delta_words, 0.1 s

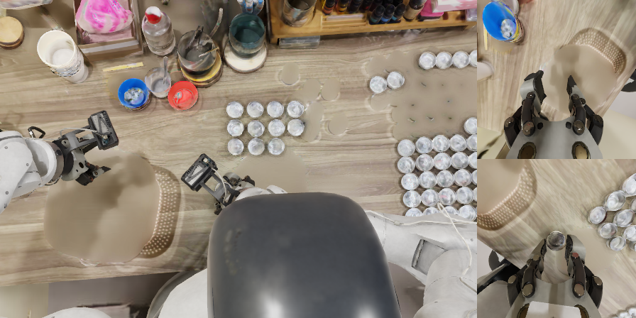R -28 1285 133, -33 90 29, 66 0 75, 37. L -287 1241 196, 41 89 19, 43 0 -90, 42. Camera 1342, 0 99 16, 100 0 0

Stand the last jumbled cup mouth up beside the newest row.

R right 34 up 4 away 17 cw 2 close 2
